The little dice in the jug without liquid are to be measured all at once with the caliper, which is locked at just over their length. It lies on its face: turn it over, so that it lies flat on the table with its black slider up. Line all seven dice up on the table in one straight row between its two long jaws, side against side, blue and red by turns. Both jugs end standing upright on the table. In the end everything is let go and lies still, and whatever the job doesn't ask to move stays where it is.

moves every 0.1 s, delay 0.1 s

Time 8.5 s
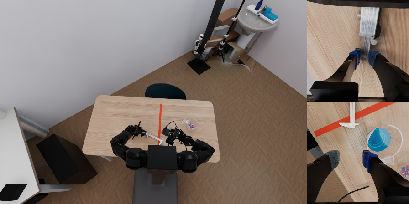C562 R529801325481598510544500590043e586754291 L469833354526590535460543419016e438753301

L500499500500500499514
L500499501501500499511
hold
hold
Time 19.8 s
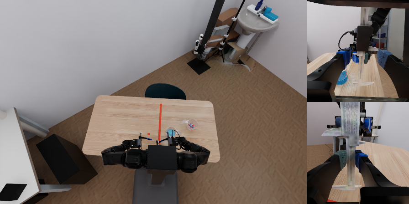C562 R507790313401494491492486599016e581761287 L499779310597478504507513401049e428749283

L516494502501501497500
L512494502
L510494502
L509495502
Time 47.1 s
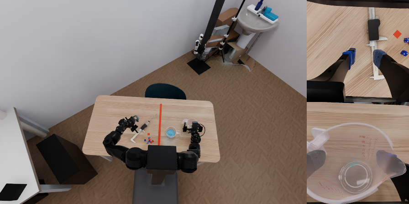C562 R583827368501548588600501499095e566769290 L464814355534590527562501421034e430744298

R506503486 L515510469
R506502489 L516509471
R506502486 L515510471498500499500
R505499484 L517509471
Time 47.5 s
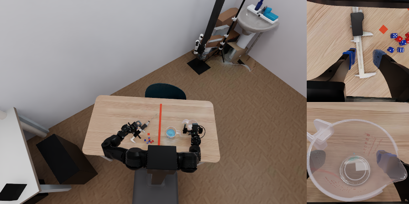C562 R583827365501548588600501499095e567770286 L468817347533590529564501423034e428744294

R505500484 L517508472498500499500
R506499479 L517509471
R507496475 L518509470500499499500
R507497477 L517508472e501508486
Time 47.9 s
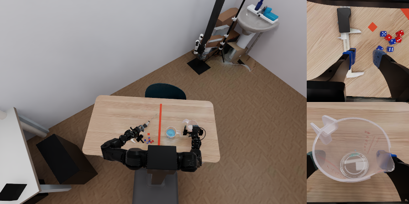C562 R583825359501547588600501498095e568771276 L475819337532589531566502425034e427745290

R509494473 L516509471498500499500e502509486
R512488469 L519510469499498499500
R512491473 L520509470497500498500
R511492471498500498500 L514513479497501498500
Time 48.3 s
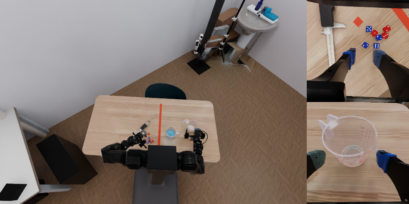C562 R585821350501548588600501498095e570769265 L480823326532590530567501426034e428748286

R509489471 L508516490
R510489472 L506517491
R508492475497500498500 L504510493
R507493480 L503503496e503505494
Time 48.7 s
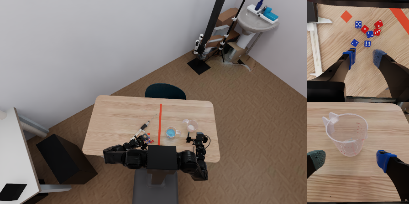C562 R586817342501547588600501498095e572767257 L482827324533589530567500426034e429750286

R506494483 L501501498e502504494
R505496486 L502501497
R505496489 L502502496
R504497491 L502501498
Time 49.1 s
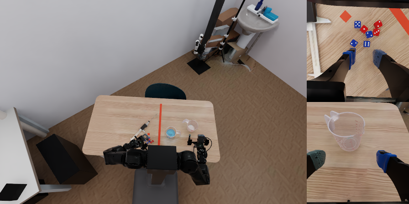C562 R587814337501548588600501498095e573764252 L482827324533589531567500426034e430751284

R504496492
R504496491
R505496491
R504498494
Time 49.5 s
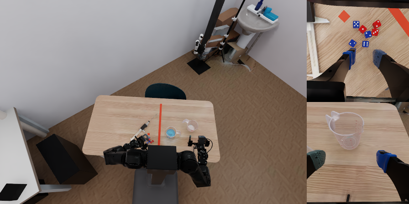C562 R588813334501548588600500498095e574762249 L483827324534589530567500426034e430751284

R503499497
R503499498
R503499498
R503499499
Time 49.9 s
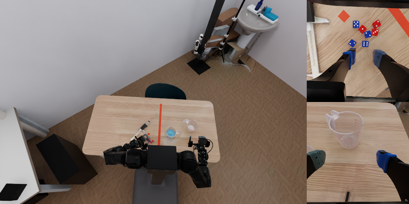C562 R588812333502548587600500498095e574762248 L483827324534589530567500426034e430751284

R502500499
hold
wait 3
L500508498501500500491
L500514496501500500491
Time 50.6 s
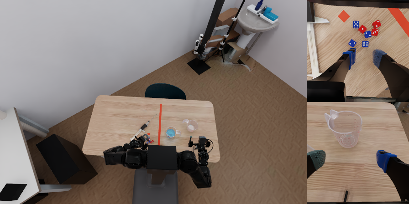C562 R588812333502549587600500498095e574761248 L482828324533589531567501426030e430752284

L501513495499500500495
L504511498
L505509502
L504506502
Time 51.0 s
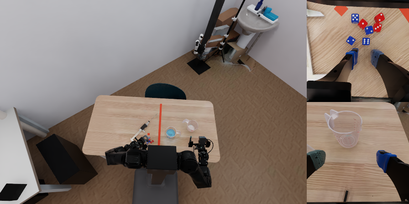C562 R588812333502549587600500498095e574761248 L482833322532590530567500426026e432754284

L505502504
L506500506
L507499508
L507499508
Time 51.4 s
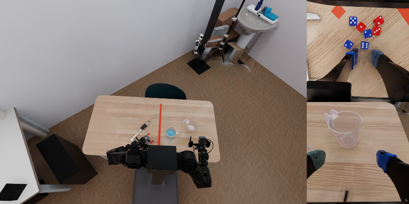C562 R589812333502549587600500498095e574761248 L485834324533589530567500426026e434756285

L505499506
L503499504
L500500502
hold
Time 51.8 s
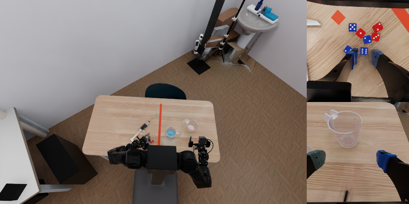C562 R589812333502549587600500498095e574761248 L486834325533589530567500426026e434757285

hold
L501499501501500500483
L500499501501500500483
L501499501500500499492
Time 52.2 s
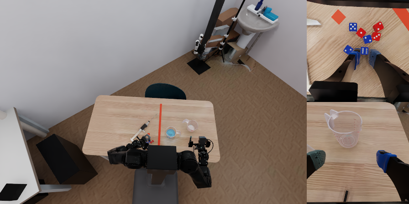C562 R589812333502549587600500498095e574761248 L486834325533589530567500426015e434757286

hold
hold
hold
L500500500500500500505
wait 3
L500492500
L500485500
L494479505501499500500
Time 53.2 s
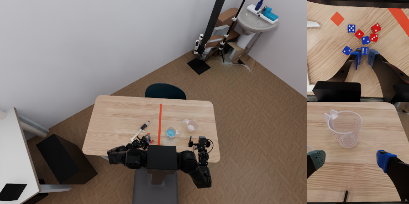C562 R589812333502549587600500498095e574761248 L487832324535589529567499425013e433755286

L488476511
L480484521501497501500
L475494527501495501500
L474499527501495502500
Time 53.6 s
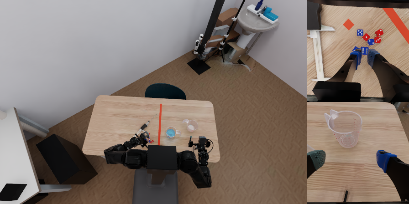C562 R589812333502549587600500498095e574761248 L481826331533589531569499428013e430752286

L476501525501496501500
L480501524501496500500
L482501523501496501500
L491500515
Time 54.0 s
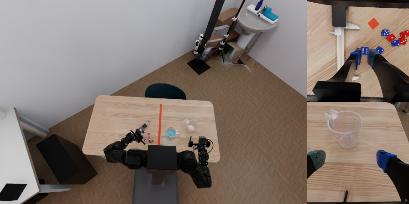C562 R589812333502549587600500498095e574761248 L472827339530590532573500432013e431751289

L500504511
L504508509
L505508509
L505507507
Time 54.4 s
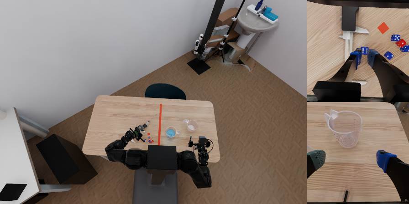C562 R589812333502549587600500498095e574761248 L472828343530590533574500433013e432753291

L505506505
L504506504
L505506504
L505506504
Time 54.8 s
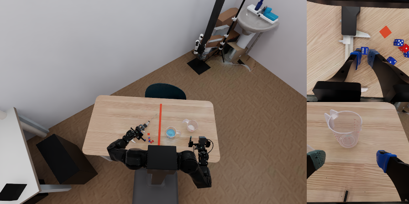C562 R589812333502549587600500498095e574761248 L473831345529590533574501433013e435755292

L504505503
L502502502
hold
hold
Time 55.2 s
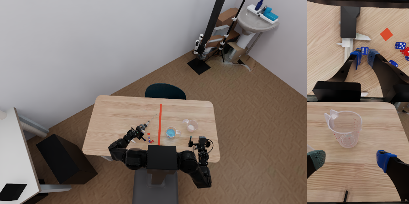C562 R589812333502549587600500498095e574761248 L474832346530590533574500433013e436756293

hold
L502502501500499500500
L503504503
L504504503
L503504504
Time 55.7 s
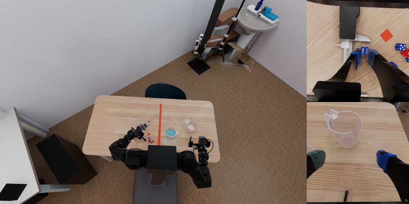C562 R589812333502549587600500498095e574761248 L475833346530590533574500433013e437757294

L502503503
L501501501
L501500501500500500514
L500500500500500500509
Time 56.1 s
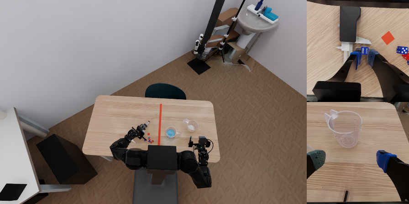C562 R589812333502549587600500498095e574761248 L475834347530590533575500433017e438757294

hold
hold
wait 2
L500492500
L500485500
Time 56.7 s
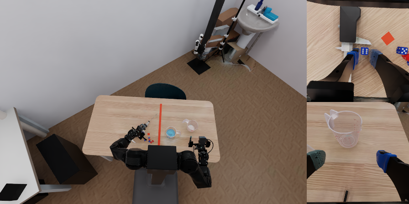C562 R589812333502549587600500498095e574761248 L476833347530589533574500433022e437757294

L504478493
L505475486501501500500
L512485474500503499500
L513497467499503500500
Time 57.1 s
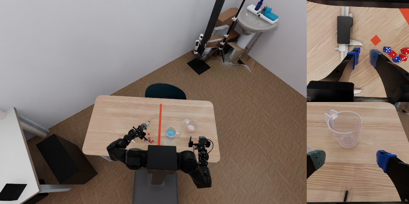C562 R589812333502549587600500498095e574761248 L479824344532588535573501432022e433754291

L516502463498504500500
L516502464498504500500
L514501469498504500500
L511501474498503500500
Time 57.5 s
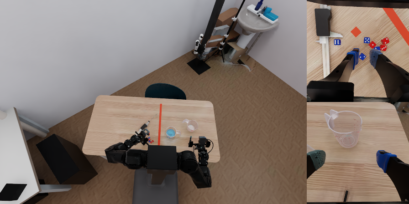C562 R589812333502549587600500498095e574761248 L485824332533588533570500429022e432753287

L508501479
L507501483499501501500
L505505487
L503507491499501500500
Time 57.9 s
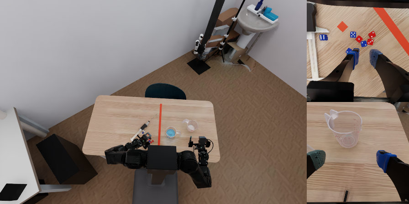C562 R589812333502549587600500498095e574761248 L488825325533589532568501427022e431753285

L503508493
L503507494
L503507494
L502507494500501500500
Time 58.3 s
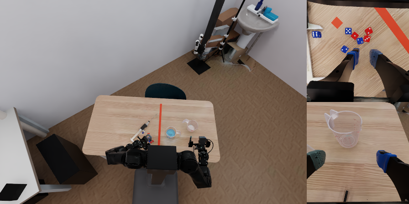C562 R589812333502549587600500498095e574761248 L489827323533589531568500426022e432754285

L502506495
L502504497
L501502498
hold
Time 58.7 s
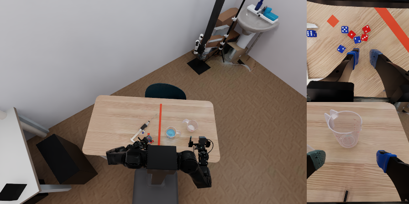C562 R589812333502549587600500498095e574761248 L489829322533589531567500426022e433755284

hold
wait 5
L505498507500492500500
L510496513500485500500
L516494515499483498500
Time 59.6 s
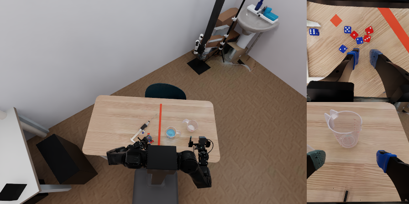C562 R589812333502549587600500498095e574761248 L489829324528589535575502434022e435757284

L518493514499483497500
L517493514500483498500
L517493514500483498500
L513494508500491498500
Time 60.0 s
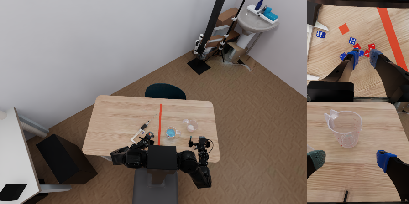C562 R589812333502549587600500498095e574761248 L494827330519589541590502456022e440762284

L512496508500492498500e515511495
L508497510500489499500e518513493
L511497508499489498500
L508499502498495499500
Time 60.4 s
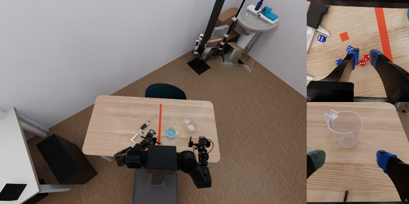C562 R589812333502549587600500498095e574761248 L497825334515589544594501466022e445766283

L504502503500498500500
L501505503500497500500e512507490
L502506503500497500500e514508488
L503508499498496499500
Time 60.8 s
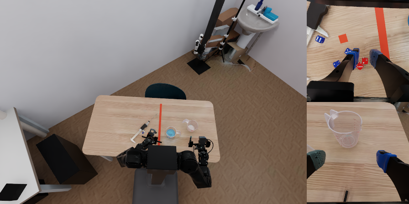C562 R589812333502549587600500498095e574761248 L498826336512588546596502472022e449768282

L504509498498497499500
L502505501
L501501501e507503494
Le505502494
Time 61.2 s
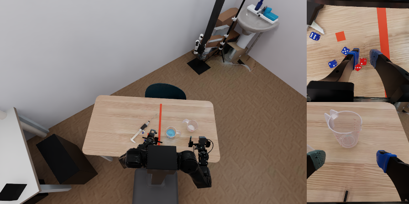C562 R589812333502549587600500498095e574761248 L499829336512589545596501473022e452770280

hold
L501501498
hold
hold
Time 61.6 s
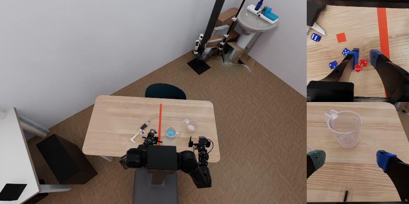C562 R589812333502549587600500498095e574761248 L499829335511589545597501474022e453770279

L501506500
L501512499
L500513497
L499511494500498500500e509503489
L498507491e507502485
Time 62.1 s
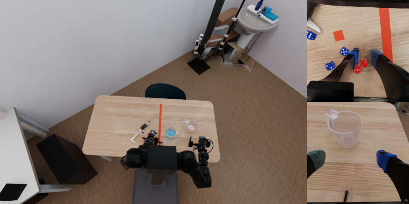C562 R589812333502549587600500498095e574761248 L499833334511589544597501474022e455771277

L499503488
L499501488
L499499495
L497500496
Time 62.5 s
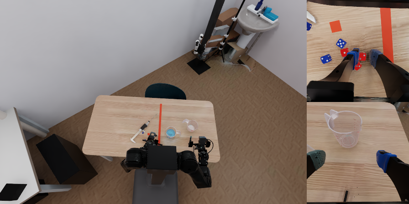C562 R589812333502549587600500498095e574761248 L499834330511590543597500475022e456771273

L496499495
L496499493e503500487
L497500493e504500486
L499500494
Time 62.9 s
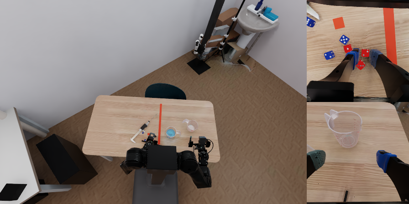C562 R589812333502549587600500498095e574761248 L497834329510589545597501476022e455771271

L502500496
hold
hold
hold
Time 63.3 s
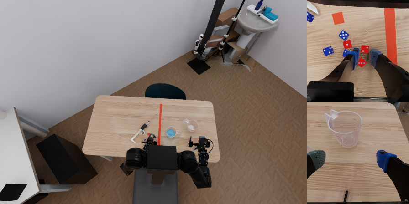C562 R589812333502549587600500498095e574761248 L498835327510589544597501476022e456771269

L500499501500500500487
L500499501500500500487
L500499501500500499493
hold
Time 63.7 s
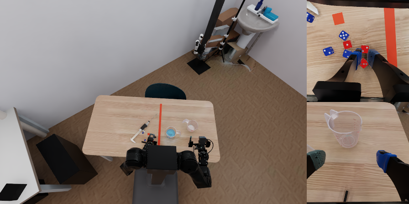C562 R589812333502549587600500498095e574761248 L498834328511589544597500475013e456771269

hold
hold
L500500500500500500505
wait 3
L500492500
L500485500
L492479503501504500500
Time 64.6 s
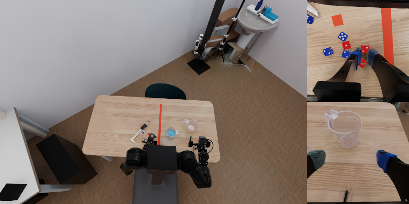C562 R589812333502549587600500498095e574761248 L498831328512589544597499476013e454770269

L485478505500507501500
L472487509500510502500e478490501
L465497514501514501500e476488504
L466501512501509502500
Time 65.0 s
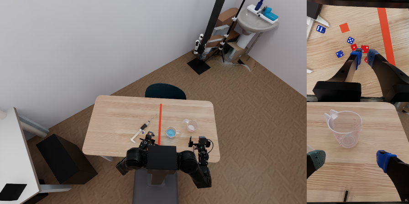C562 R589812333502549587600500498095e574761248 L493826330519589541593498462013e448768270

L465502512501509503500
L465501514501513502500
L466501515501510503500
L467500516501509502500
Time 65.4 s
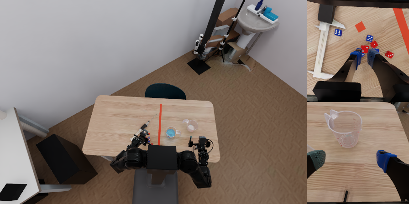C562 R589812333502549587600500498095e574761248 L480827334525590537584499445013e440762274

L470501514501511501500
L468501515502508503500
L480500511502504502500
L491504511501502501500
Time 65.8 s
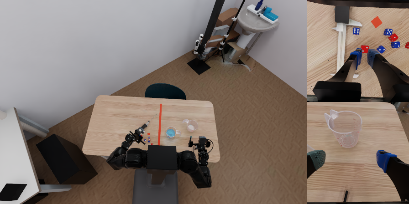C562 R589812333502549587600500498095e574761248 L471827338529589534576500435013e437760278

L497509510500502500500
L499508510501502500500
L502506508
L503506507
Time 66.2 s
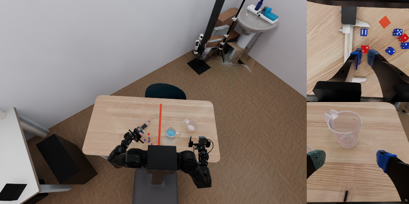C562 R589812333502549587600500498095e574761248 L470830341530589534575500433013e438761280

L504506506
L504506506
L504506506
L504505505
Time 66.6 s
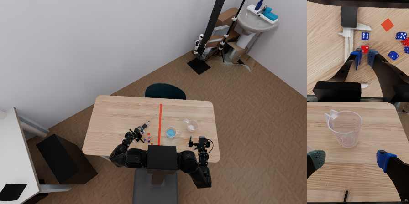C562 R589812333502549587600500498095e574761248 L471833342530589534575500433013e439762282

L503503504
L501501502
hold
hold
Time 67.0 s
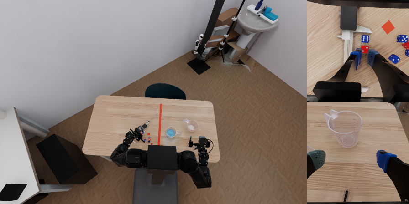C562 R589812333502549587600500498095e574761248 L472833343530589534575500433013e441763283

hold
L501502502
L503503503
L503502503
L502500502
L500500501500499501514
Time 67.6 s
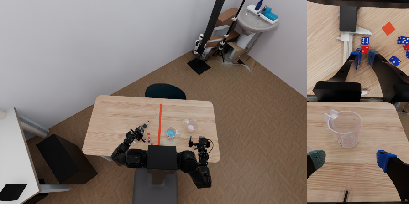C562 R589812333502549587600500498095e574761248 L472834344530589534575500433013e441763284

L500500500500499500509
hold
hold
hold
